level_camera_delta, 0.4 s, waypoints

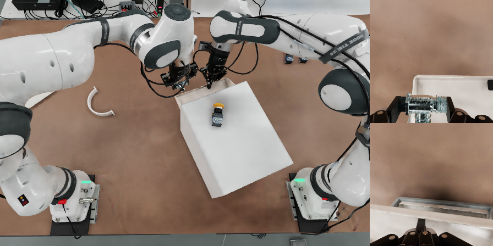R 103 862 511, -22 83 -50, 90 37 21, 0. L -24 765 461, 0 100 0, 92 0 40, 61. Camera 1024, -1 93 36, 100 1 0

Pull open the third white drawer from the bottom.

R484505555520498504500 L500500500500500500460
